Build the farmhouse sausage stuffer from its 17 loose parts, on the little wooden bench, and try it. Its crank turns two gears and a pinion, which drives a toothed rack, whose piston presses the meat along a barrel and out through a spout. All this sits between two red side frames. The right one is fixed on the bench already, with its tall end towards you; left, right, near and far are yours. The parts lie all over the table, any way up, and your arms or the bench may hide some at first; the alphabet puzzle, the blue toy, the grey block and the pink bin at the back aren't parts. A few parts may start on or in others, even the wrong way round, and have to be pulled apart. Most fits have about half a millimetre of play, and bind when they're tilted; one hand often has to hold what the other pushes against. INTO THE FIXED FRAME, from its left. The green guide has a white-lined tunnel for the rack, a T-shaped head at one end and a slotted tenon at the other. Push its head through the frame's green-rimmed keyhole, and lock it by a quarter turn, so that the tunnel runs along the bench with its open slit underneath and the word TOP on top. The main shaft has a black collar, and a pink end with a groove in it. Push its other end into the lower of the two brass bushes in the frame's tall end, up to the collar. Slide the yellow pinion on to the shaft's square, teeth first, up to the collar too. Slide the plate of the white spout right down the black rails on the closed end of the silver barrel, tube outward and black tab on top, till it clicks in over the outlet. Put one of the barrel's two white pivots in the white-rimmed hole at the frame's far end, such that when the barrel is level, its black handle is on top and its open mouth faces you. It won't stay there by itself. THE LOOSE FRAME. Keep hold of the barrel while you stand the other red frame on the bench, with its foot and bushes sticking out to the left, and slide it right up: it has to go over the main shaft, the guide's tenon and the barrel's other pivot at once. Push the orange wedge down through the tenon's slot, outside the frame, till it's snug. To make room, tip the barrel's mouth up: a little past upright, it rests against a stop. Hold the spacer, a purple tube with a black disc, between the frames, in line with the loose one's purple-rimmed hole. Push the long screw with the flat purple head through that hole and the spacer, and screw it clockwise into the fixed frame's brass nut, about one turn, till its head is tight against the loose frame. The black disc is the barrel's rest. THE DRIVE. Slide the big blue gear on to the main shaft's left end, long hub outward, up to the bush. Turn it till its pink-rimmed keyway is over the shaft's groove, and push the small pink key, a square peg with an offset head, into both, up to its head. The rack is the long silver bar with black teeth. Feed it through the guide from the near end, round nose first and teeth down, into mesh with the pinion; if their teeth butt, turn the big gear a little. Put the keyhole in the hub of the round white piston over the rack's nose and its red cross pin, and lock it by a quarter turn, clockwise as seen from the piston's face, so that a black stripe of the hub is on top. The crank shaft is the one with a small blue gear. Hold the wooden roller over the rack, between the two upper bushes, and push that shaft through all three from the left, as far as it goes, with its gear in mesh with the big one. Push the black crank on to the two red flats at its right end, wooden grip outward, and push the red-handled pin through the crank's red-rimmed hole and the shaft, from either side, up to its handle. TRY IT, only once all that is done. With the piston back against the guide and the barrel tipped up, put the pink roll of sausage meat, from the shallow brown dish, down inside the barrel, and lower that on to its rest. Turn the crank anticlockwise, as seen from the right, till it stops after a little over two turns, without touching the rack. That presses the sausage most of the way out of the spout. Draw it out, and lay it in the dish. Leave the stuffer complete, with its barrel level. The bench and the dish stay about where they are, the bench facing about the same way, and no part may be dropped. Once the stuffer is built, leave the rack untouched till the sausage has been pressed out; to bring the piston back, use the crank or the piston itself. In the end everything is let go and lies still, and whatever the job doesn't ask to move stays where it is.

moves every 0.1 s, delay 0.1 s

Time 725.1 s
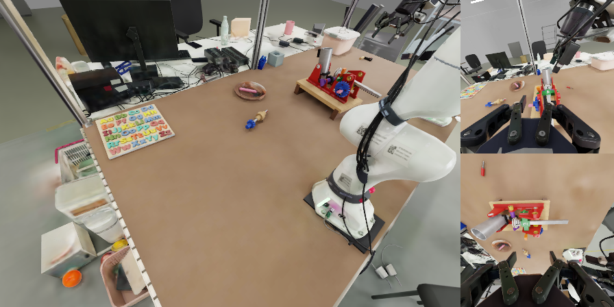C550 R689576494457587474553501415078e835502495 L694577456443540572581518555044e638506349

L468527508480500506500e492499505
L465529506479501505500e491498505
L463531505477501505500e490498504
L461531503476502504500e489498504
L459532502475502503500e487497503
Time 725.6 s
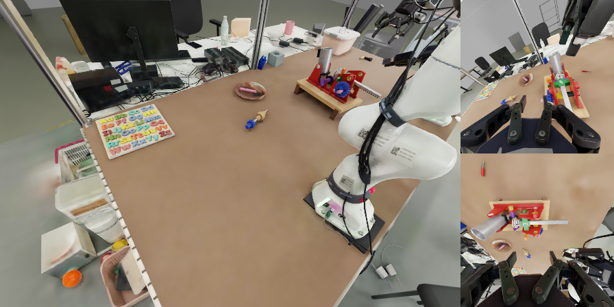C550 R689576494457587474553501415078e835502495 L679586458436551557577540550044e636506352

L458532500474503502500e486497503
L457532498473503500500e485497502
L456531496473504498500e485496500
L456530494473505497500e484496499
L456529492473506495500e483496498
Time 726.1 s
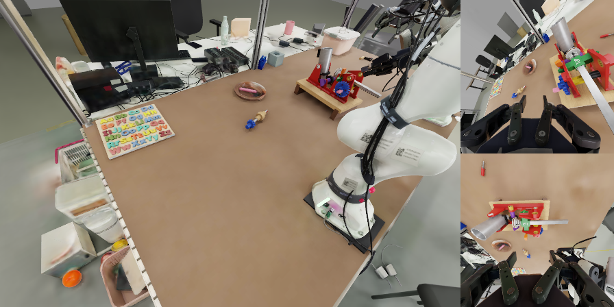C550 R689576494457587474553501415078e835502495 L662598459433565536574559532044e632506356

L456528490473506493500e483495496
L457527488473507491500e482495495
L459525486474507489500e482495494
L460524486476508487500e482495493
L461523485477508486500e482494491
